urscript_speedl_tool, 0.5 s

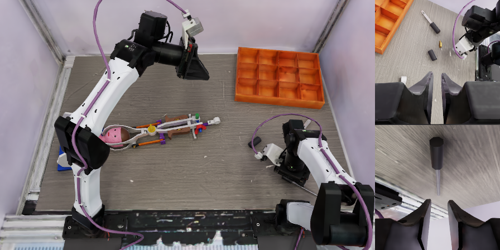R 365 908 298, 19 98 -7, 53 -5 85, 24. L 42 631 527, 95 32 3, 16 -37 -92, 11. Camera 962, -1 87 49, 100 2 0

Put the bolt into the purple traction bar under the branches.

speedl(in_tool([-0.001, 0.004, 0.013, 0.02, 0.00, -0.01]), a=5) # right
rq_move(187) # right
speedl(in_tool([0.000, 0.000, 0.000, 0.00, 0.00, 0.00]), a=5) # left
rq_move(224) # left
